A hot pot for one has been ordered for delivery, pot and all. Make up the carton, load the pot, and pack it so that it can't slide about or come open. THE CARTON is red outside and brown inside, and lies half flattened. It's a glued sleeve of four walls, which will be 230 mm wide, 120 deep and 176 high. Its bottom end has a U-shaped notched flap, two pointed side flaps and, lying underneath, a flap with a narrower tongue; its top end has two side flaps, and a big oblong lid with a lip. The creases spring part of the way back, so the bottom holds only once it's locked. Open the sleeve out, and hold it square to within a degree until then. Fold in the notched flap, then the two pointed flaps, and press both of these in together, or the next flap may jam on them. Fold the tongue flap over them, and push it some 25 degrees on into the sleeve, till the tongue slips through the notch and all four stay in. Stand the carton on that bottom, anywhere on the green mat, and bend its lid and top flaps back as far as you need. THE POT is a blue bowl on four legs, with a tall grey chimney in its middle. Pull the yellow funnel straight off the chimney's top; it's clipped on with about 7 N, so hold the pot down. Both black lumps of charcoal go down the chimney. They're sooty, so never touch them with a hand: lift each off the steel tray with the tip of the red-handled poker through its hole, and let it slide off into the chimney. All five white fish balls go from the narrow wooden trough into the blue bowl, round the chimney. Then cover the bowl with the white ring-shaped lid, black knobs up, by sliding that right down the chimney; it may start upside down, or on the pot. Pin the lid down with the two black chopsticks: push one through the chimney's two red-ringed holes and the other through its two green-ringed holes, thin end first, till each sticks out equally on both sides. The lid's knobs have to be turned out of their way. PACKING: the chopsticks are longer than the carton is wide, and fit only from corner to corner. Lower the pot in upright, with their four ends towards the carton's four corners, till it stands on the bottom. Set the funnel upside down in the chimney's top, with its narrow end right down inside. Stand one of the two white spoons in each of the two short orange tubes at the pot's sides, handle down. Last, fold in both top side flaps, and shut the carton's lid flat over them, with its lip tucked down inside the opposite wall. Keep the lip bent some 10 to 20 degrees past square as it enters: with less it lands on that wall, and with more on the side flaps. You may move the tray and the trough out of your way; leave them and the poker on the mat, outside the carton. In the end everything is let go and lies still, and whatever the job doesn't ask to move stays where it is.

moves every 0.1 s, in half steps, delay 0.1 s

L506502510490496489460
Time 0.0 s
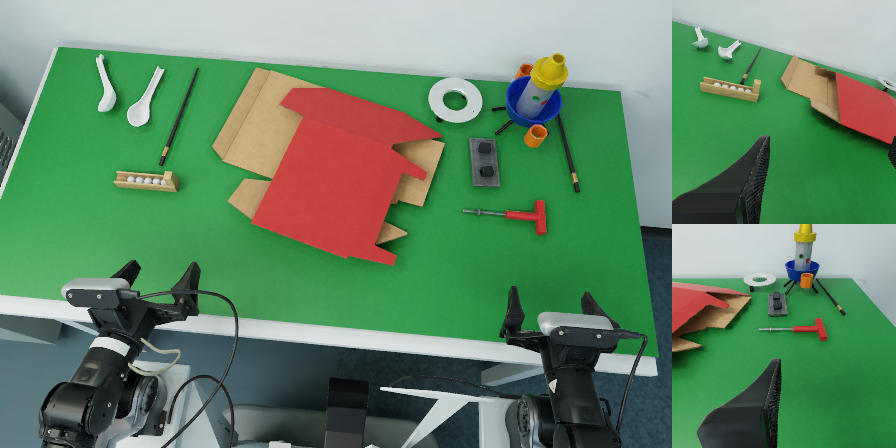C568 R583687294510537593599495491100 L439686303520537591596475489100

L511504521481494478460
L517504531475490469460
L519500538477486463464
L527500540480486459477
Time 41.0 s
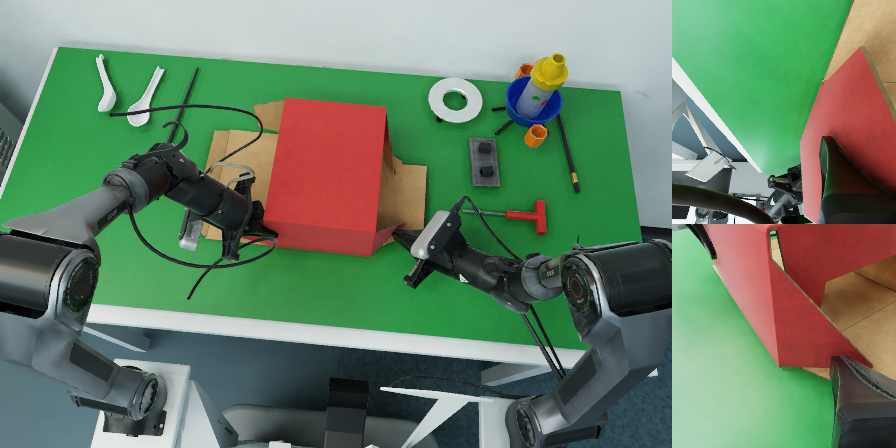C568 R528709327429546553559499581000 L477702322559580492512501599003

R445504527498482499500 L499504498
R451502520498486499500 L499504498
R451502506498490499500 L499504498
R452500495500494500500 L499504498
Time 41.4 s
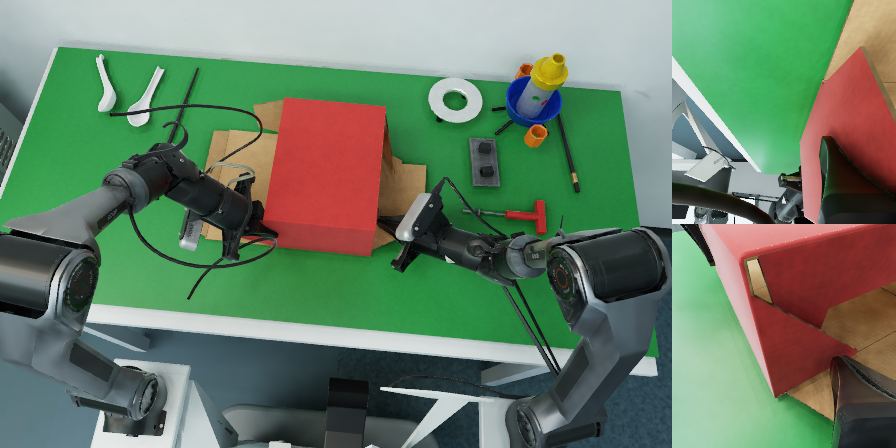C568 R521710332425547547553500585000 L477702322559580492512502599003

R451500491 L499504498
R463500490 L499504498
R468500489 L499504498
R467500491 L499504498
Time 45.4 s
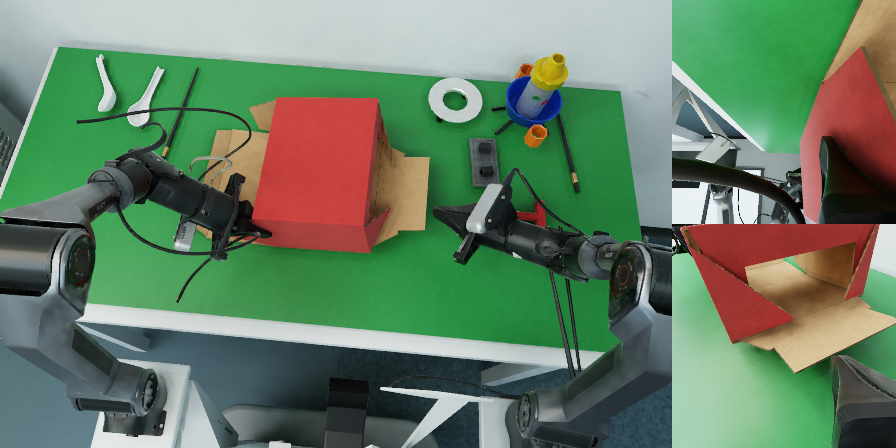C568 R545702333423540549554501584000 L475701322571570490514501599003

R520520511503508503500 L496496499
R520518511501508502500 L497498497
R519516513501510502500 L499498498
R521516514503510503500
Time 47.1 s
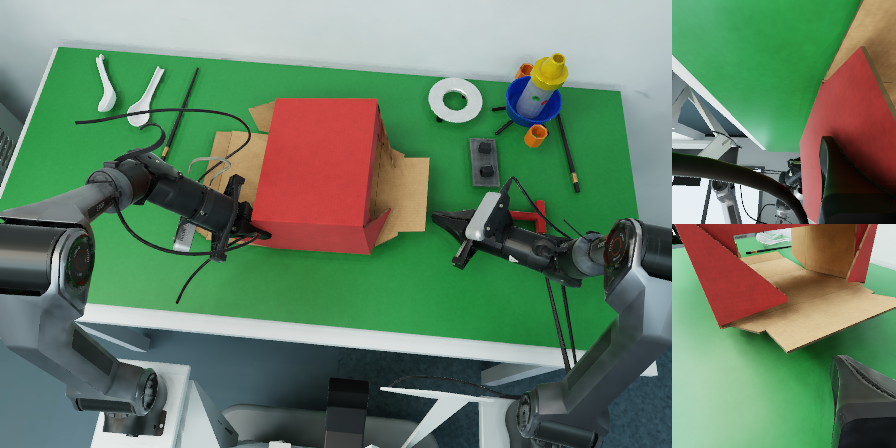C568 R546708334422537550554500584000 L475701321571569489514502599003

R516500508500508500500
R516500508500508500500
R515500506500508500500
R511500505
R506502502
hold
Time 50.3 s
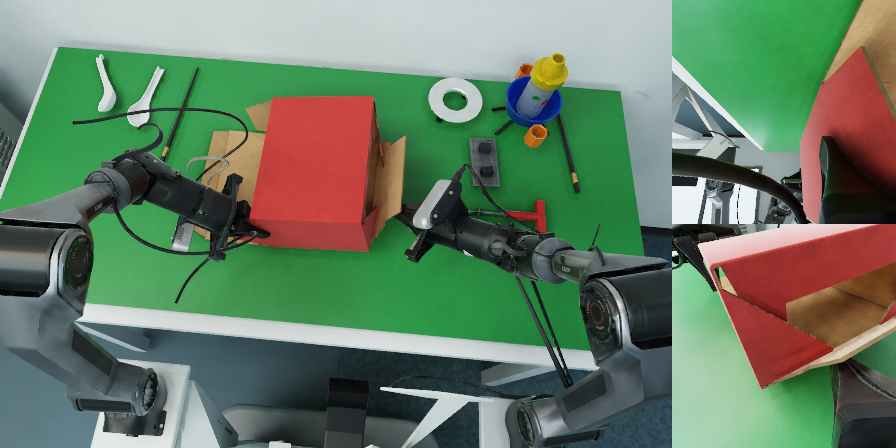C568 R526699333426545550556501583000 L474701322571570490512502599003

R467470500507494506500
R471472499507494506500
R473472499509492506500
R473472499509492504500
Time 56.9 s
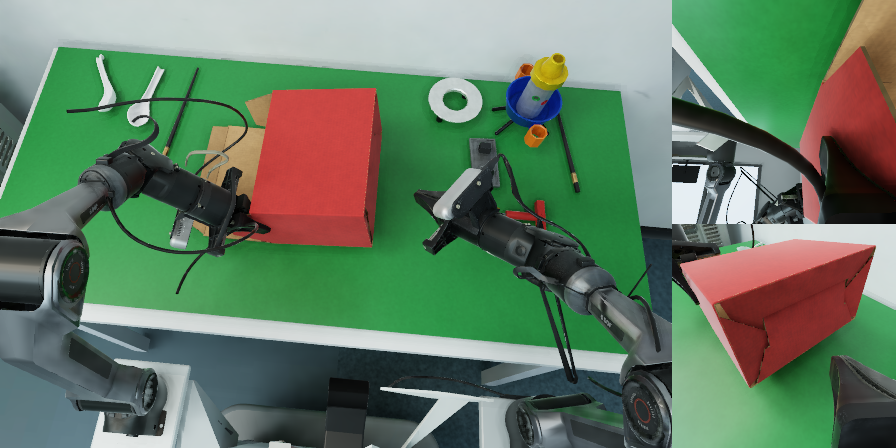C568 R535683332438545564569494572000 L475694322571569490512502599003

R539478477503546495500 L501466529541524509499
R549466472492544492500 L502478530545526510499
R552458466483542487500 L501482535549528511499
R540472473482528489500 L501486529537520510499
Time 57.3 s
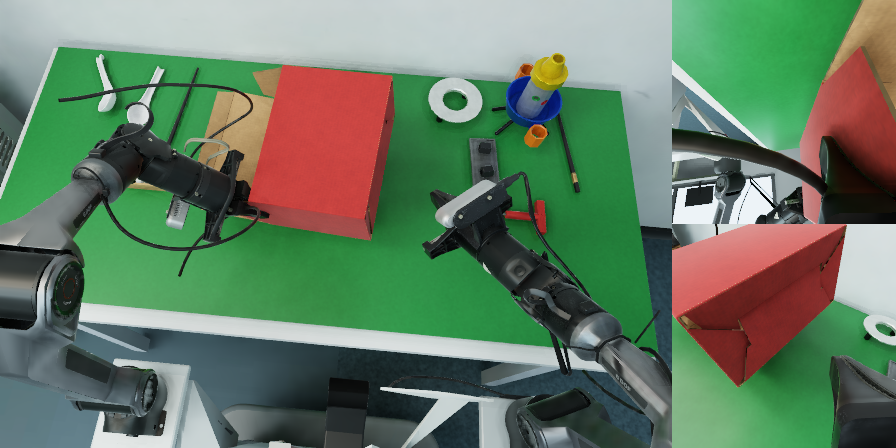C568 R541677329458545579585489552000 L475689326568573495522485596003

R541466478481518493500 L501486529535518509499
R544470483483516493500 L501484529535518509499
R532470482482506497500 L500486523529516508499
R530466479482502499500 L500486523529514508499
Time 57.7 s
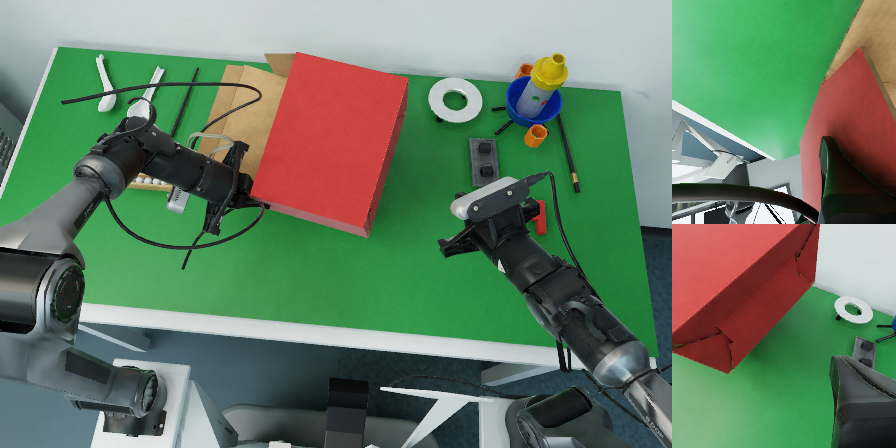C568 R549671326471554579591488540000 L476688330566575500531473591003

R540460482484504506500 L502484525531516508499
R556452484487510509500 L502482532537518508499
R564452486489510510500 L501480533539520508499
R539468492493502511500 L502478540545522510499
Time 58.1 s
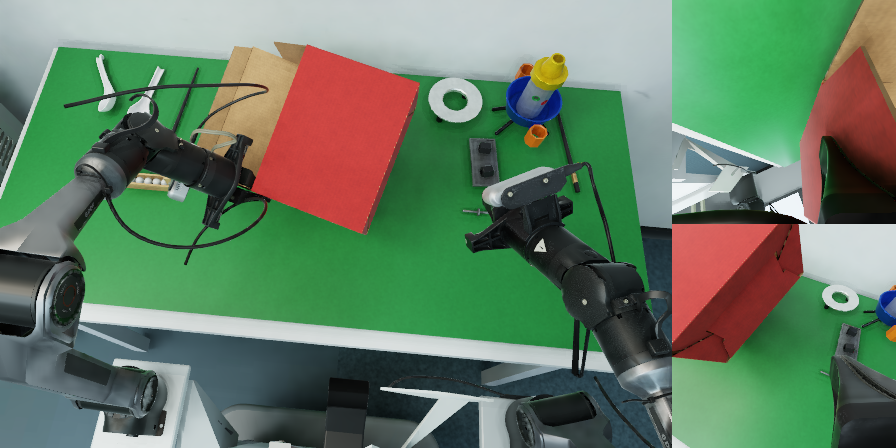C568 R558664323474560576593495536000 L476687333564577505538463585003

R516486496499492510500 L501476544548524513499
R501496498502490507500 L502474546552526514499
R496498501503492505500 L502474548552526514499
R496504499 L503472550552526514499
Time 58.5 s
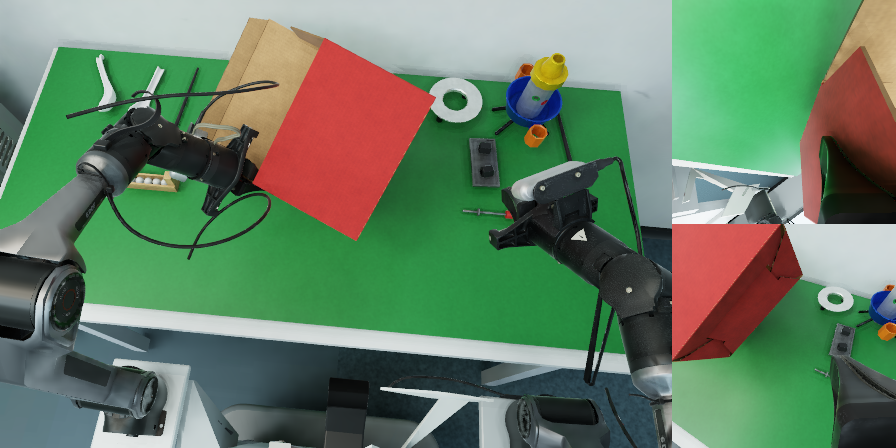C568 R561661322470559575593499538000 L476686337562578512548451573003

R498508499 L503472550552526514499
R500508500 L503470550552526516499
R500508500 L503470550554526516499
R500510500 L503470550552526516499
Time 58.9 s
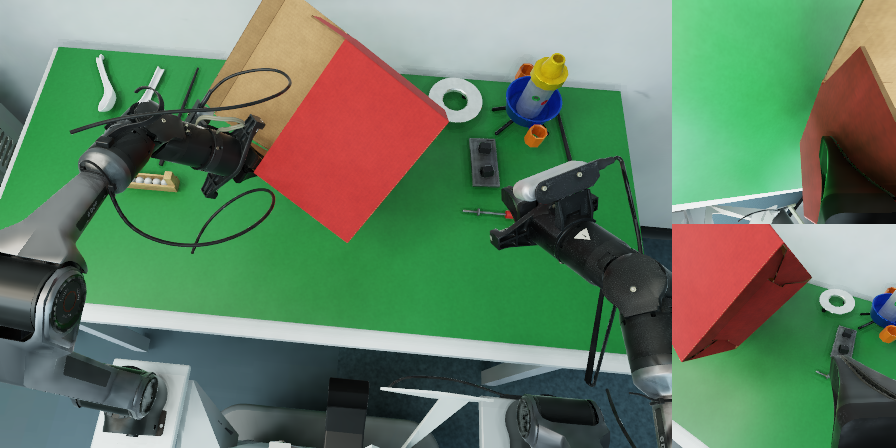C568 R561660322469558575592499539000 L477683344559577523561438550003

R498510499 L503470552552526516499
R498510499 L505468553552526516499
R498508499 L507470553549526517499
R498510499 L507470553549524517499
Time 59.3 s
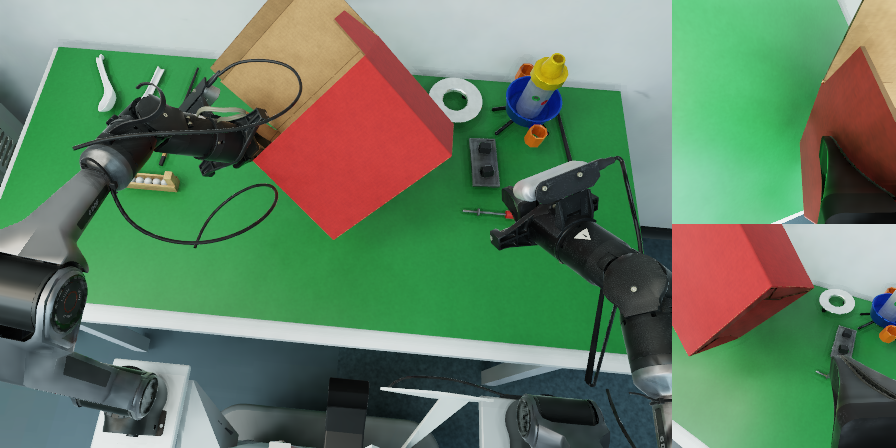C568 R561660322469558575592499539000 L477680351557575533571434525003

R498510499 L507470553549524517499
R498510499 L507470553547524517499
R498510499 L508468554547522517499
R498508499 L508468554547522517499
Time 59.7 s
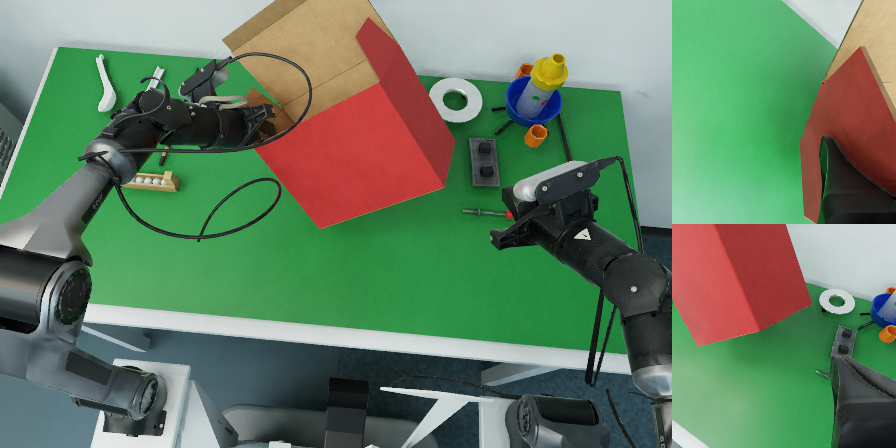C568 R561660322469558575592499539000 L477678357556572541578437503003

R498508499 L508466554547522519499
R500506500 L507468553546524521499
R500506500 L507468553544524520499
R500506500 L507470553544524522499
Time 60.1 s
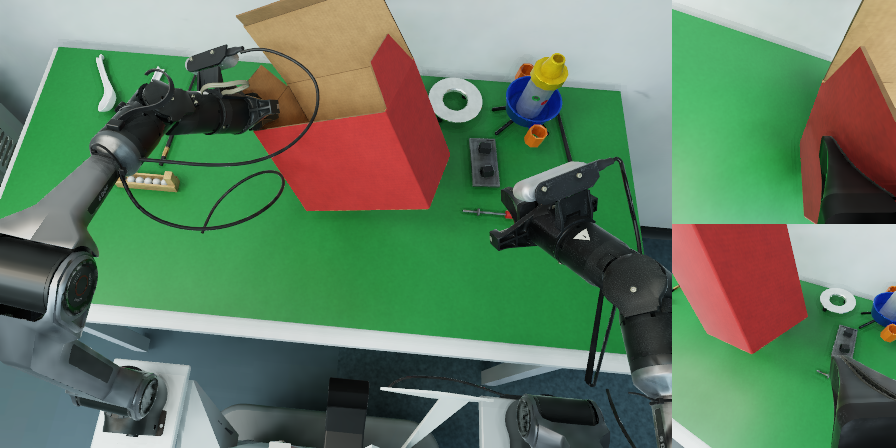C568 R561660322469558575592500539000 L478675365556567549582449476003

R500506500 L506470555543522524499
R500506500 L504470555541522525499
R500504500 L507470553541522525499
R477494517498502501500 L506472547537520524499
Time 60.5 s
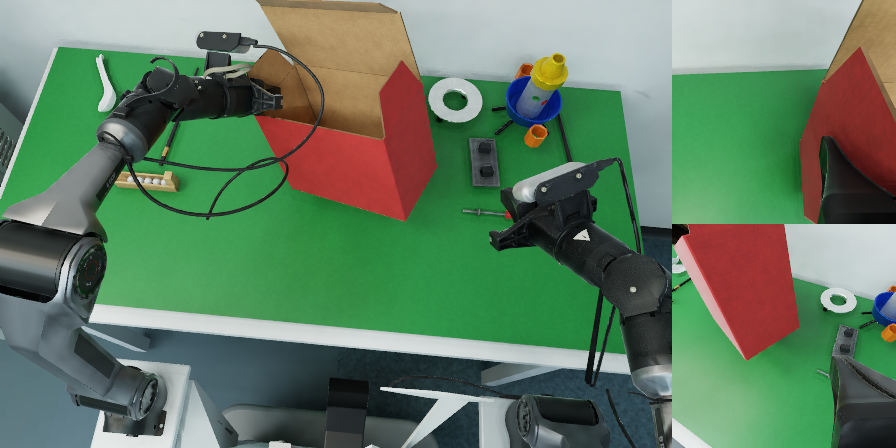C568 R561660322468558575592500539000 L479673373555563554583466455003

R452486533495502503500 L506476541533520523499
R441474544495506503500 L505476536529518522499
R439470552499508502500 L503478534527516522499
R436468553501510502500 L503478534527516522499
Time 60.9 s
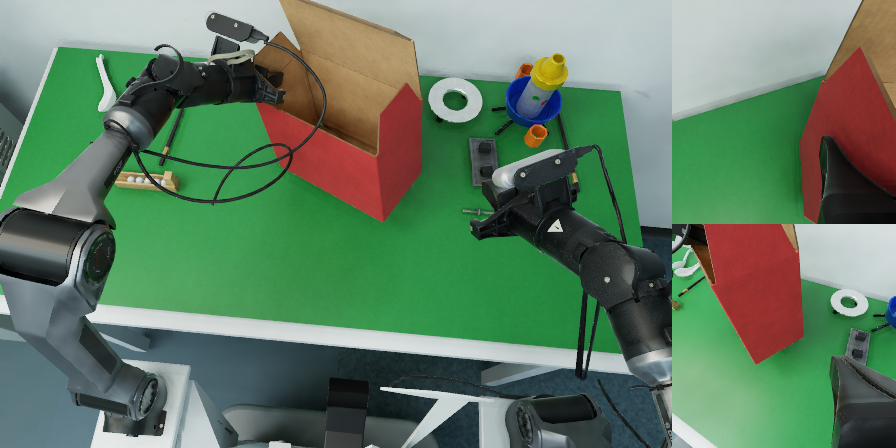C568 R553659325467561572592503539000 L480671379555561557580482442003

R437468552503508503500 L504480532525516521499
R435466551505510503500 L504494524519512515499
R430466552508510502500 L502510515514508510499
R431468550508512502500 L502518509509504506499
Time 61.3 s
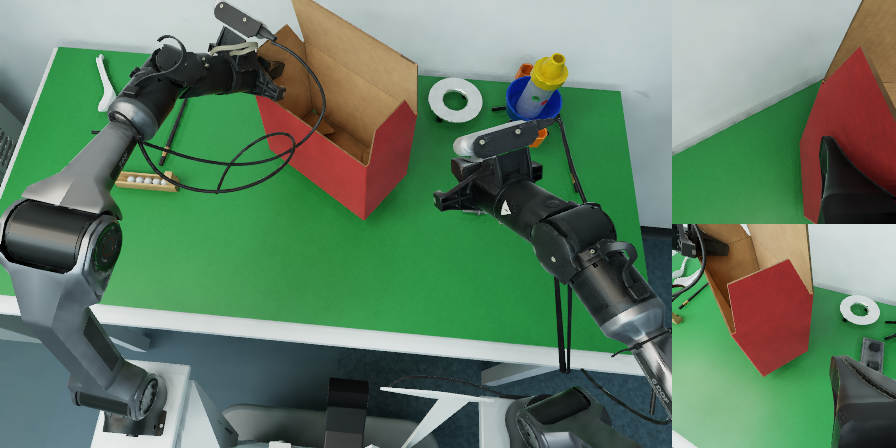C568 R543657333470562572594504535000 L480671383554561558576495435003

R428470551512514503500 L502514509508500502499
R427474551512518501500 L500508508506498502499
R429478548512518501500 L500500506506498500499
R434484553516522500500 L500494506
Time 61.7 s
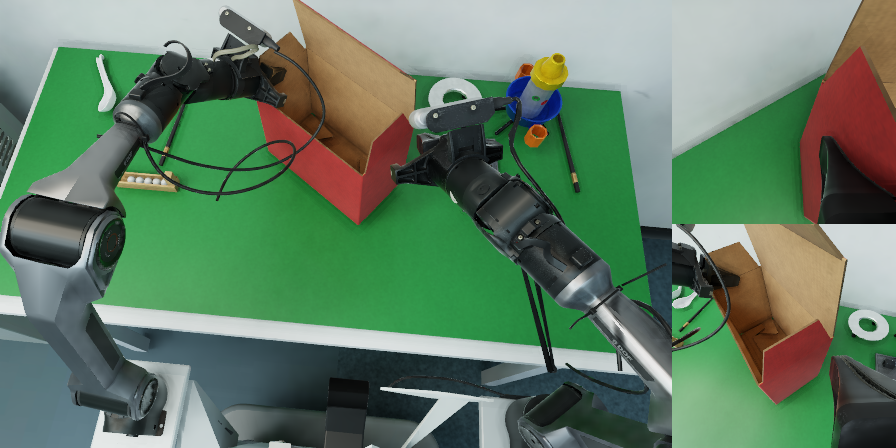C568 R531654341476559577596504527000 L480674383554561558574498433003

R440488554519524499500 L501494504
R444490554521524499500 L498492506
R463488538516516500500 L498492506
R474488535515512500500 L498492506
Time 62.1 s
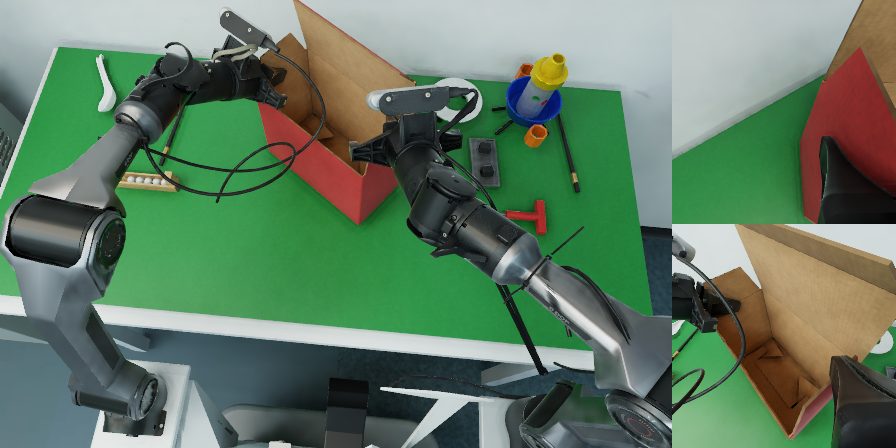C568 R521654349486553583599502516000 L480675383554560558574498433003

R481488534515510500500 L498492506
R481490534513510499500 L498492506
R482490530512508501500 L498492506
R485490525510508501500 L498492506
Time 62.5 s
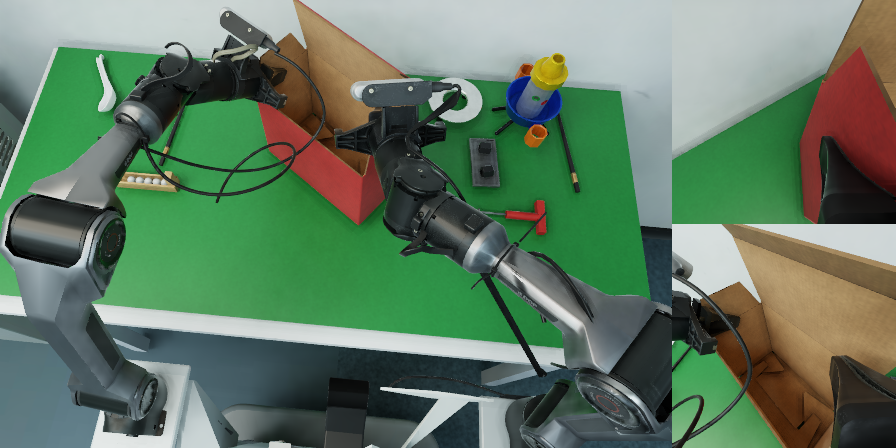C568 R518654354490549587599501510000 L480675383554560558574498433003

R488490522510506501500 L498492506
R489490520511506499500 L498492506
R487490519511506499500 L498492506
R487490519509506498500 L498492506
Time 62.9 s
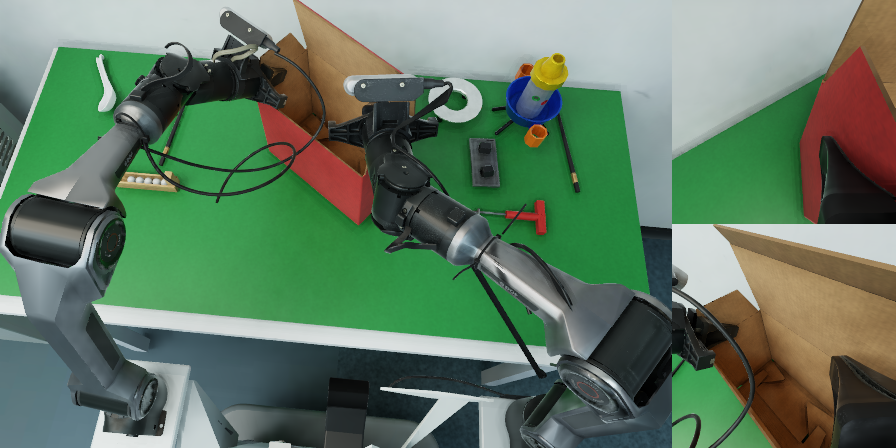C568 R516655357494546589600501507000 L480675383554560558574498433003

R490488514508504500500 L499494504
R494488509506502500500 L501494502
R495486505 L502494501
R495488503 L502496499
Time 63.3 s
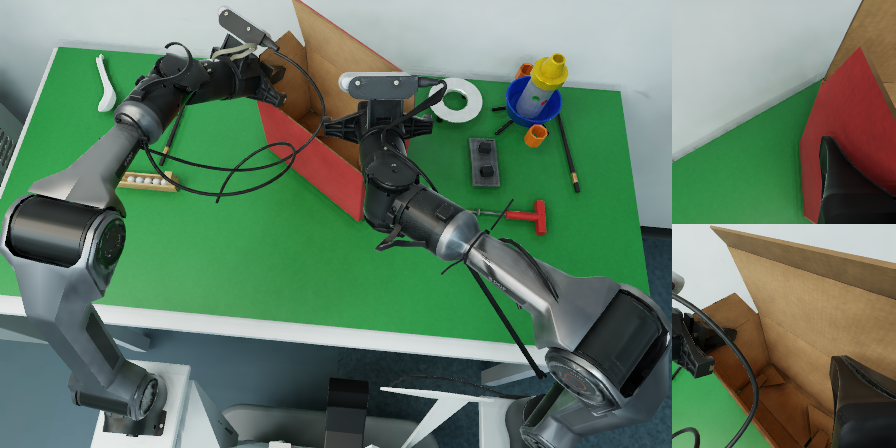C568 R515655359495544590600501505000 L480674384554560560575499434003

R495488503 L502496499
R495488503 L502496499
R495488503 L502496499
R495488503 L502496499
R495490503 L502494499
R495490503 L502494499
R495490503 L502494499
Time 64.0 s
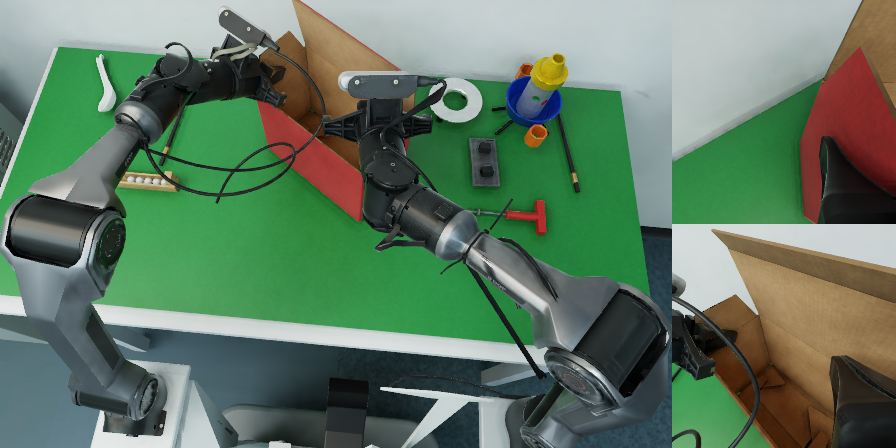C568 R515654359496544590600501504000 L480674384554560560575499434003

R496492501 L502494499
R498492501 L502496499
R498494501 L502496501
R498494501 L500496500
R498494501 L500496500
R498494501 L500496500
R498494501 L500496500
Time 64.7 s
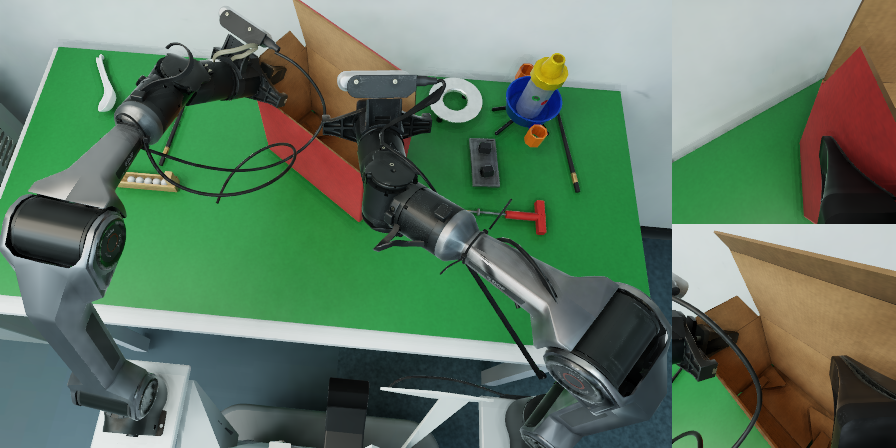C568 R515654359496543590600501504000 L480674384554560560575499434003

R498494501 L500496500
R498496501 L500496500
L500496500
L500496500
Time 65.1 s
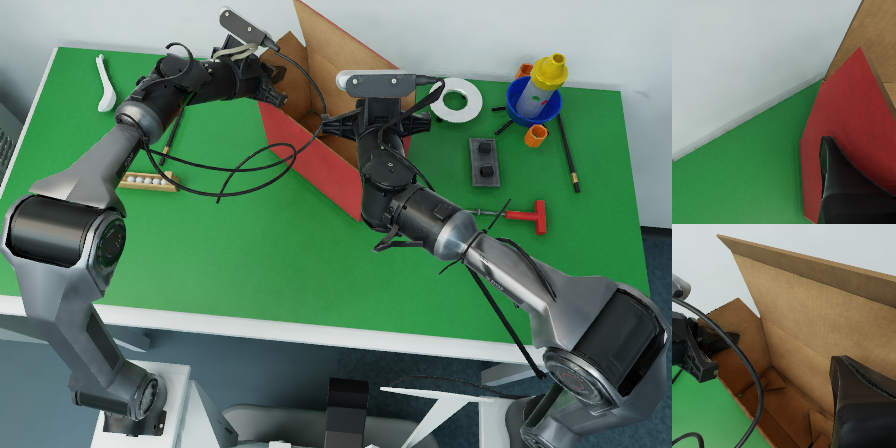C568 R515654359496543590600500505000 L480674384554560560575499434003

L500496500
L500496500
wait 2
R517494521 L500502500
R534490542 L500506500
R545488555 L500508500
R549492558 L500506500
R543496555 L500504500
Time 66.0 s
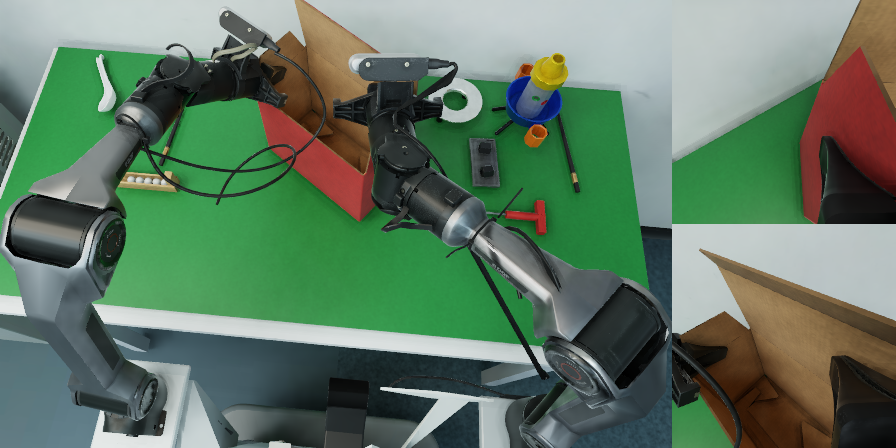C568 R520651365497542591600500503000 L480674384554559560575499434003

R541498554 L501506498
R541498554 L501506498
R540496554 L501506496
R528498536 L501506496
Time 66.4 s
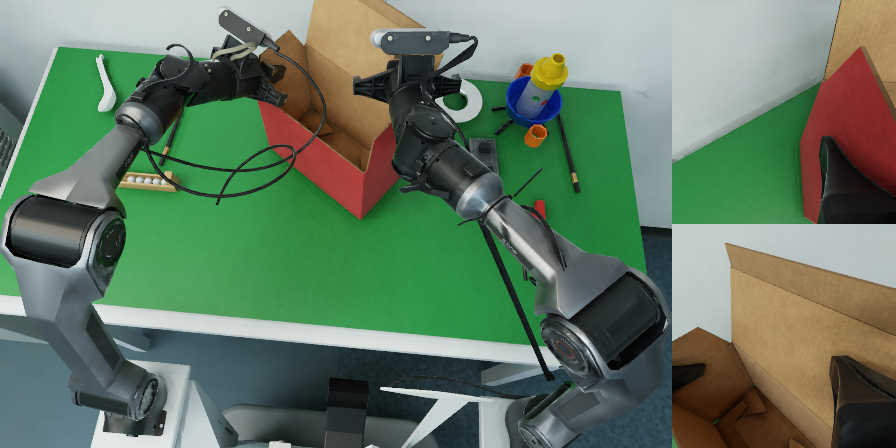C568 R526651374497542591600500504000 L480674385553559561576499434003

R516500519 L501506496
R490504483 L503506497
R472508455 L503504497
R462512434 L501504496
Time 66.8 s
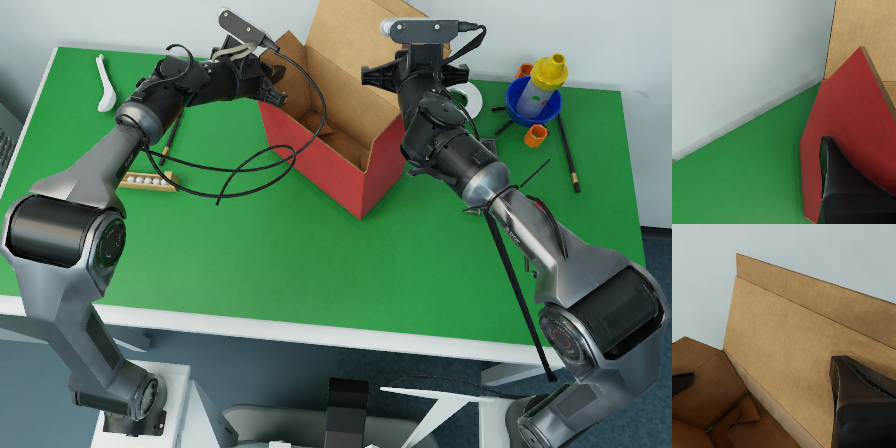C568 R528651377496542590600500504000 L480674385553559561576499435003

R469506444 L501506496
R472504441498500501500 L501506496
R472504435492500500500 L503504497
R472508426490502499500 L502504499
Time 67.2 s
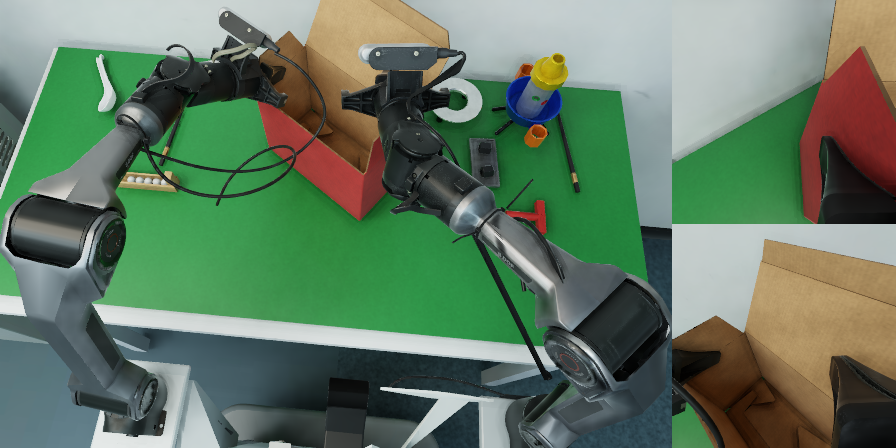C568 R521652368495543590600501505000 L480675384553559561575500434003

R479508432475500500500 L502504499
R493508442461500500500 L502504499
R502506453451500497500 L502504499
R504502455449500499500 L502504499
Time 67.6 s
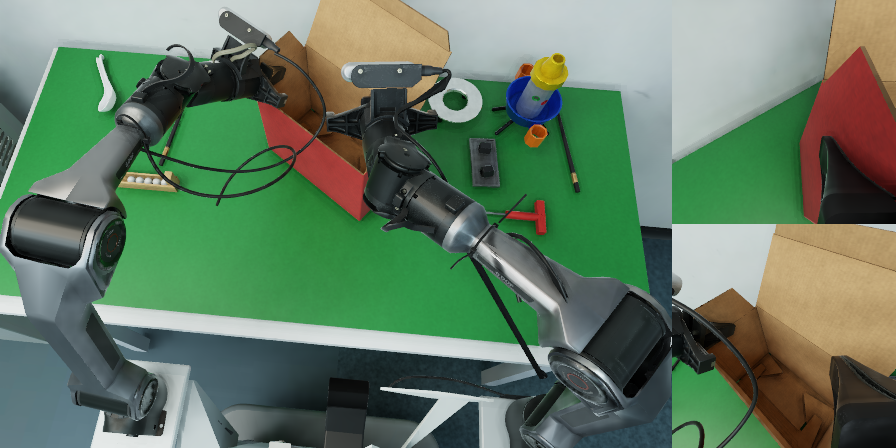C568 R516653357496555584600500504000 L480675384553559561575500434003

R506516462453498498500 L502504499
R507538467455498498500 L502502499
R512558472469498498500 L501502498
R519568476484498500500 L502502499
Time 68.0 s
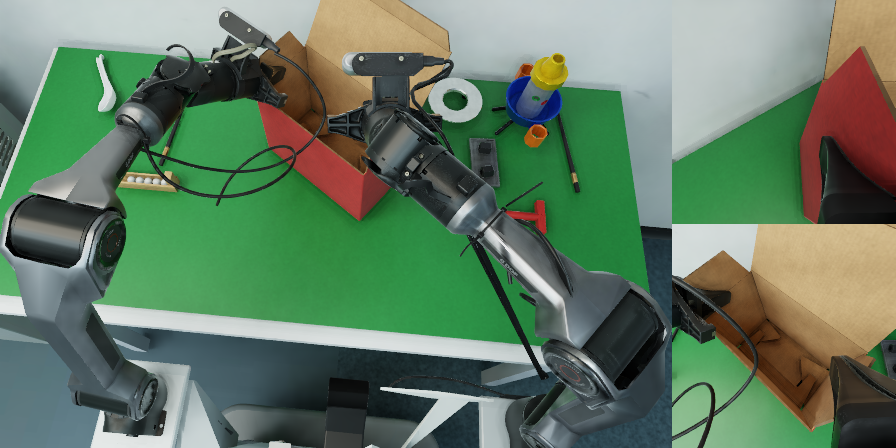C568 R517655350497573568600500504000 L480675384553559561575500434003

R536554466494498500500 L502502499
R553536456
R562548454
R556560459
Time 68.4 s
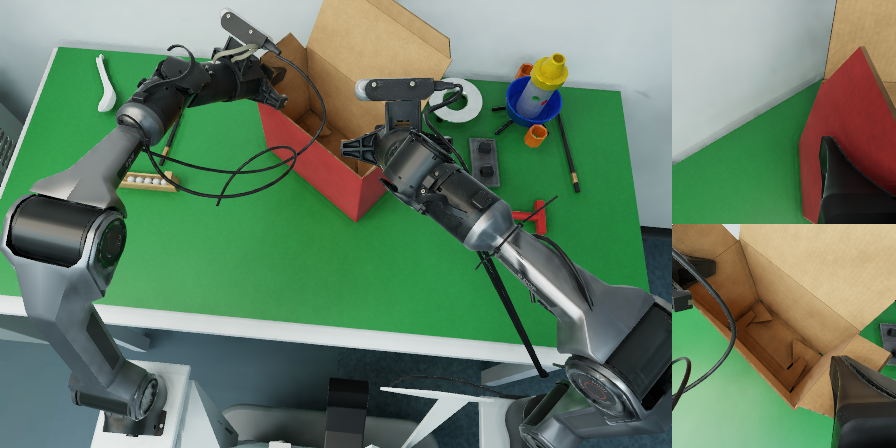C568 R523662344497576565600500506000 L480675384553559560574501433003

R542568476
R528570487
R516548496
R511530499
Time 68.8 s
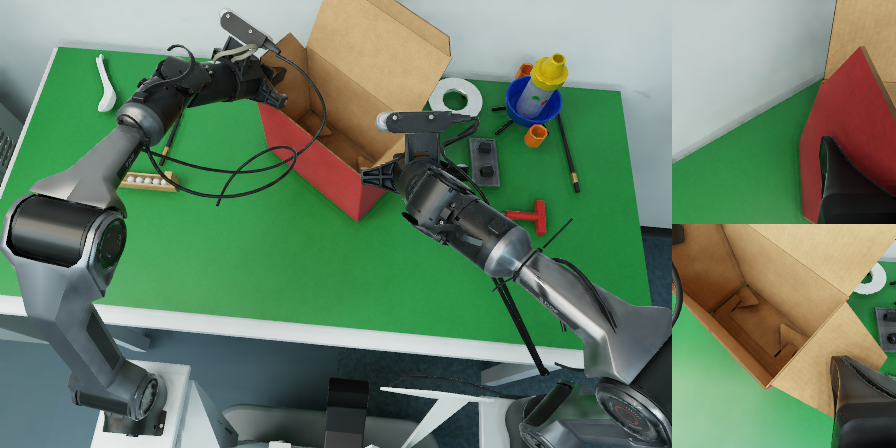C568 R528671340497576565600500506000 L480675384553559560575500434003

R511484497 L500498500498498499529
R514452493 L500498500498498499529
R514456493 L498500499501502502519
R511440490 L490476489504504507500
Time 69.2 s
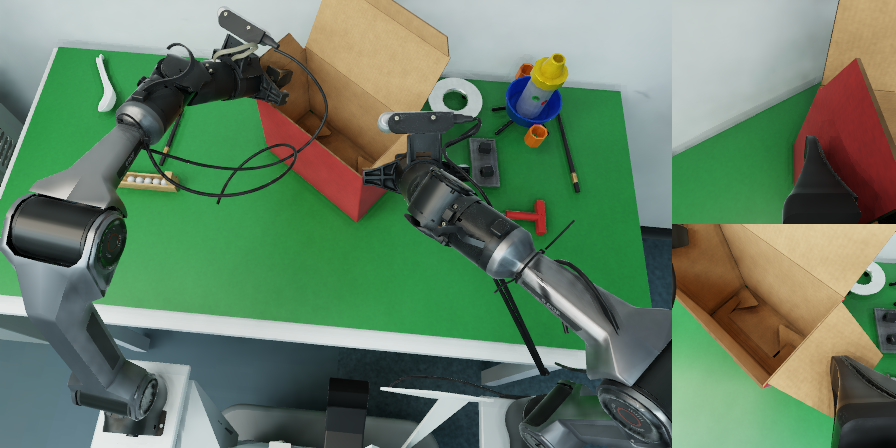C568 R529669340497576565600499505000 L481674384554559560577495436029

R508428492 L484450481506506510500
R506442493 L477428477506506510500
R506468493 L473422478506506510500
R503490495 L475452485504504509500
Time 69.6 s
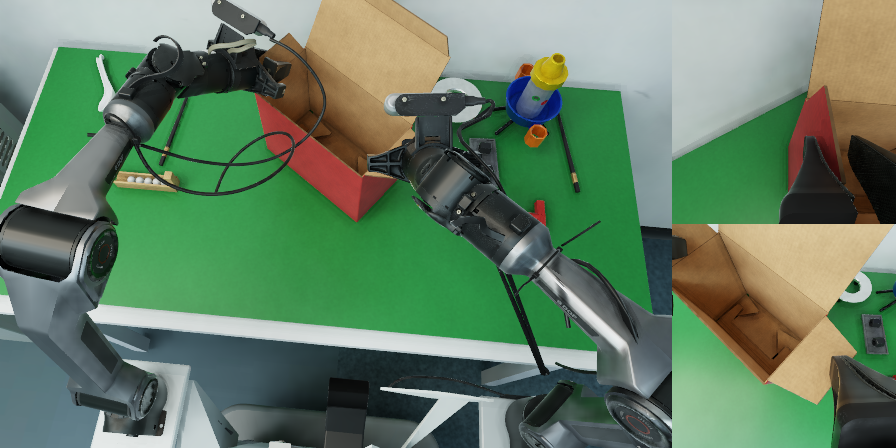C568 R530660339498576565600499505000 L480665381555558560576495435030

R503496497 L475456485503504511500
R502496499 L475456483503504511500
R501496498 L475456485503504511500
R501496498 L476458488504502509500
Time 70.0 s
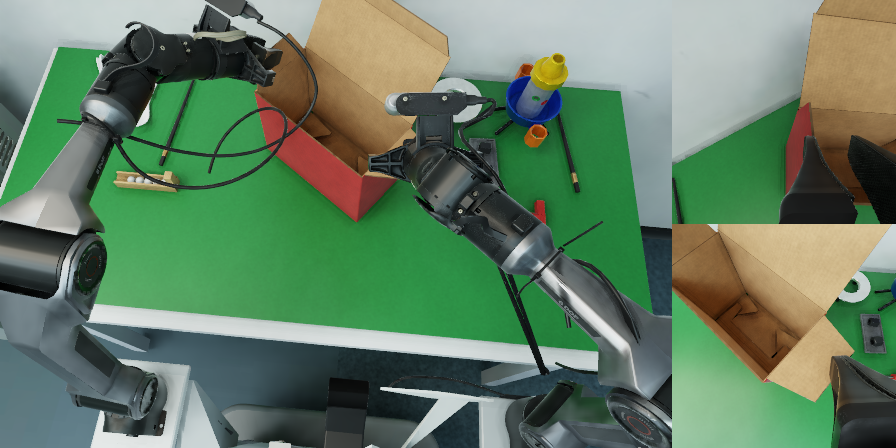C568 R530660339498577564600499505000 L478655379555558559576495435030

R501496498 L478466490504502509500
R502496499 L479474492504502509500
R501496498 L481480495505504512500
R501496498 L483484495505504512500
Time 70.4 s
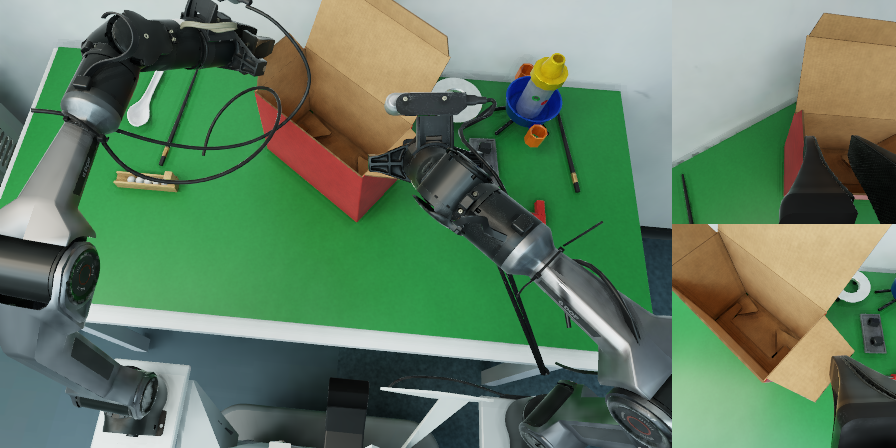C568 R530660339498577564600499505000 L476647377555558559576494435030

R501496498 L484488498505504512500
R501496498 L484490498504502509500
R502496499 L484492500506502510500
R502496499 L484492500506502510500
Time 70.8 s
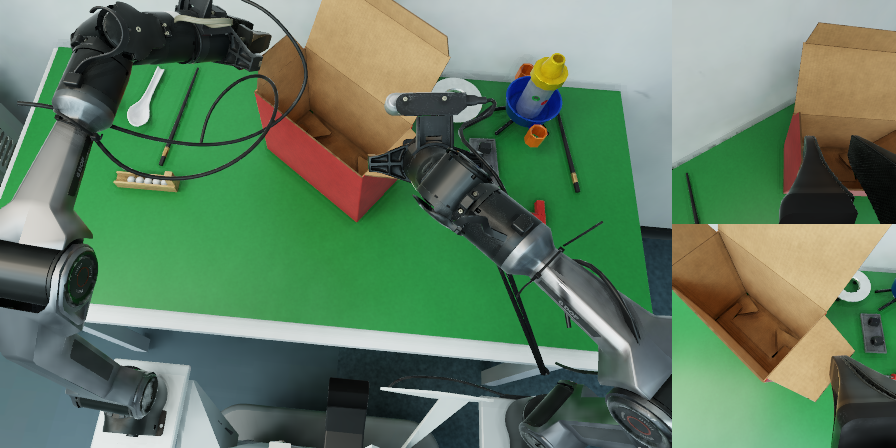C568 R530660339498577564600499505000 L475644376555559559576494435030

R502496501 L484494500506502510500
L485498502506502510500
L487502503506502510500
L488506505506504510500
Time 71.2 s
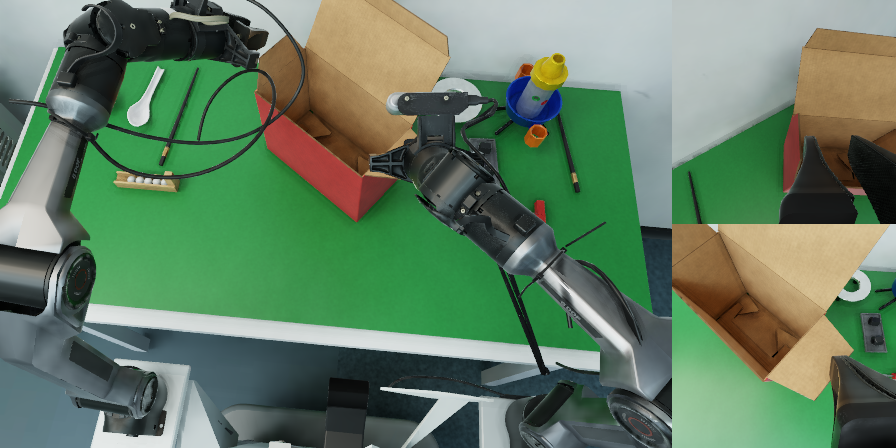C568 R530659339497577564600500505000 L475642375555559559576494435030

L488508505506504510500
L488508505506504510500
L490508506506504510500
L491508504506502510500
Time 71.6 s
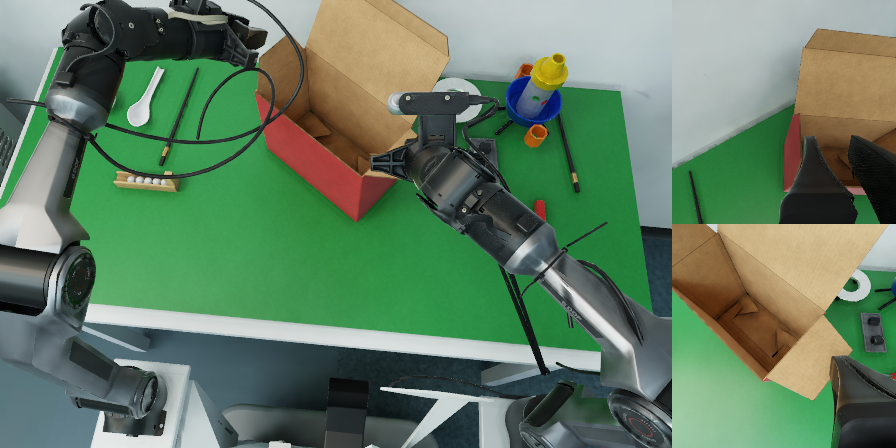C568 R531659339497577564600500505000 L474642375555559559576494435030

L491508504506502510500
L490508506506504510500
L488510507506502510500
L488510505506502510500
L490510506506504510500
L488510505506504510500
L488510505506502510500
L490510506504502509500
L490510506504504509500
L490510506506504510500
L490512506506504510500
L490512506506502510500
L490512506506502510500
L490512506506502510500
L488512507506502510500
L488512507506502510500
L488512507506502510500
L490512506506502510500
R525500517506502502540 L490512506506502510500
R549500534512502503540 L490512506504502509500
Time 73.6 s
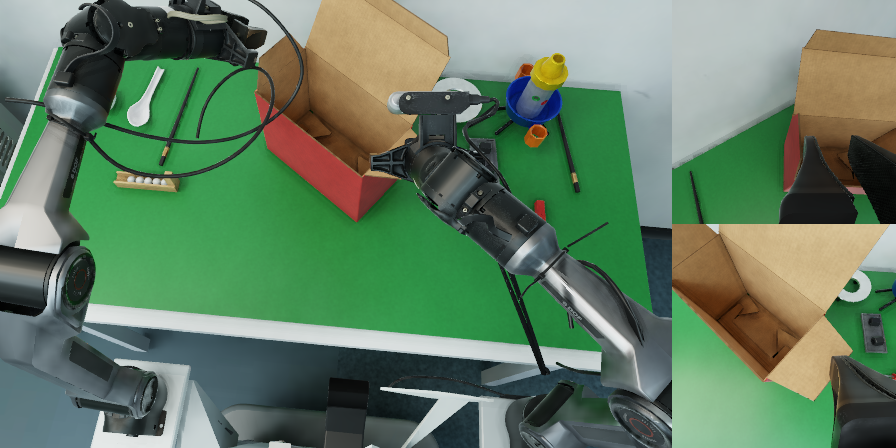C568 R531659339497576565600500505005 L474641375555559559576495435030

R569504545518502503540 L490510506504502507500
R551508532512502501540 L490508506504502507500
R551510532515500500529 L492508506504502507500
R561512537516500500513 L492508506504502507500
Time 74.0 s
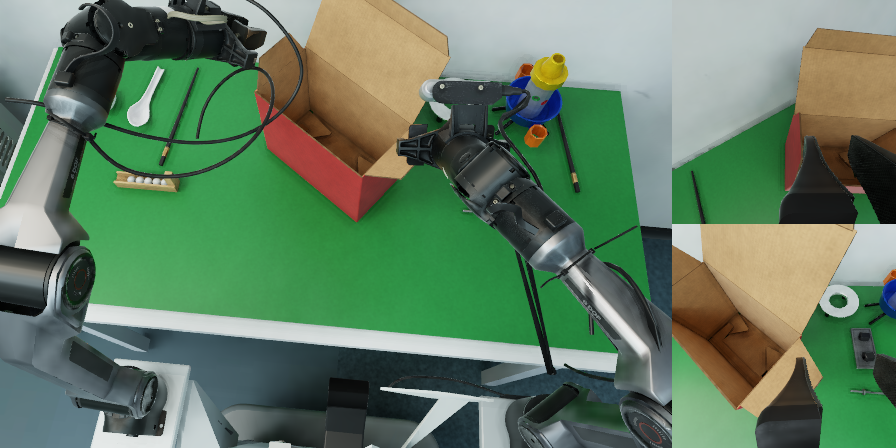C568 R540658345496571571600504502065 L474642375555559559576495435030

R573512544519500499500 L493508504504502507500
R553510533515500498500 L493508504504502507500
R551516532515498498500 L493508504504502507500
R557522536516498500500 L493508504504502507500
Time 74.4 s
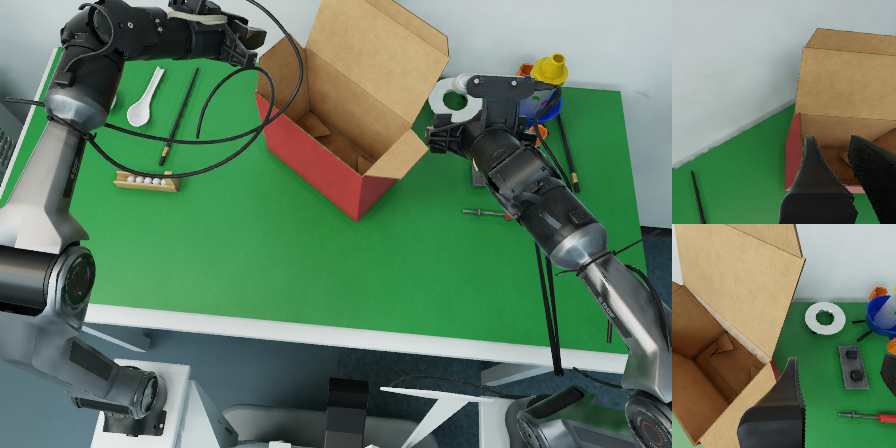C568 R550659352496564577600505501072 L474642375555559559576495435030

R570528541518498501500 L492508506504502507500
R550522530513498499500 L495508505503502505500
R549530527513498499500 L495506505
R552540530513498499500 L495506503
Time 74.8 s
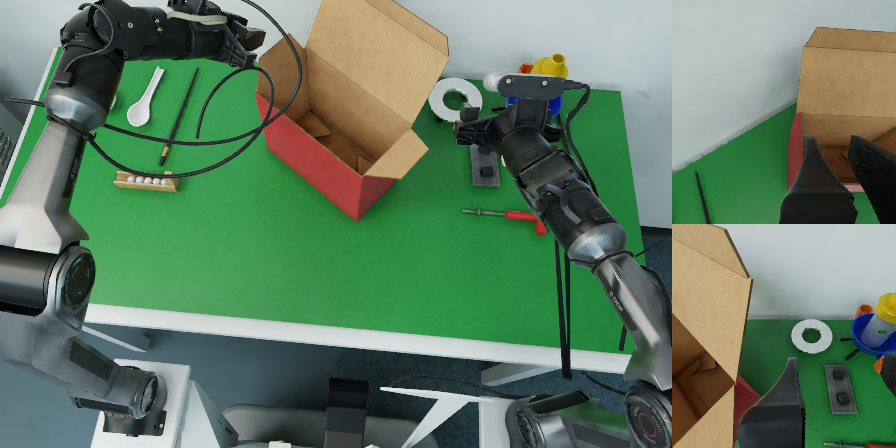C568 R560661358495555583600506502072 L474642375554559560575498434030

R563552537513498499500 L497506503
R546544529509496498500 L499508504
R544546528509498496500 L499506504
R548550529511500497500 L499506504
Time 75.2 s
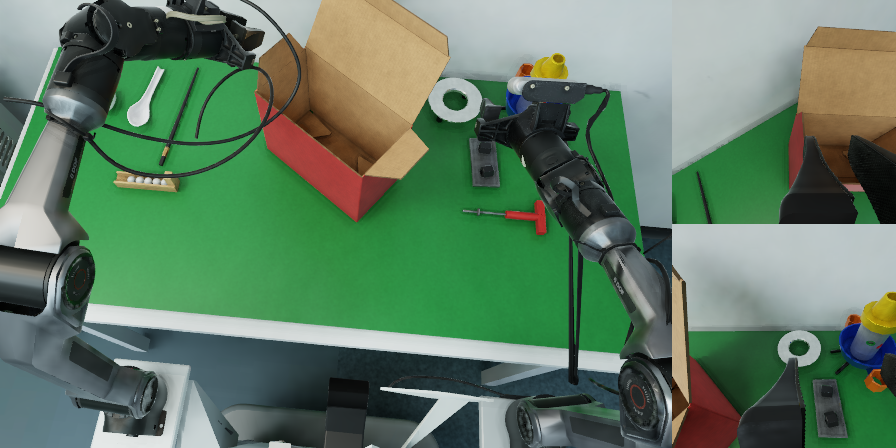C568 R570665363495548588600506502072 L473642375554559560575498434030

R559558534515502498500 L499506504
R545548524510504501500 L499506502
R545546526510508501500 L499506504
R544546528511512497500 L499506504
